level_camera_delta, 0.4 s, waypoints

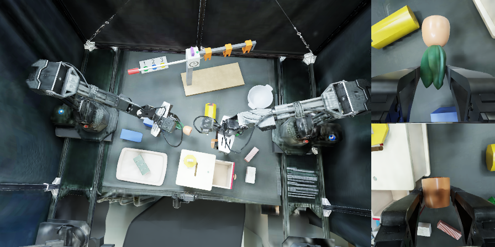R 133 918 173, -29 94 -16, 21 23 95, 37. L -39 973 271, 68 73 -6, -41 31 -86, 31. Camera 1054, 0 96 27, 100 0 0

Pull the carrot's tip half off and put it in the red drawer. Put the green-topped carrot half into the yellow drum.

R510463426511494477463 L474465522525538510469
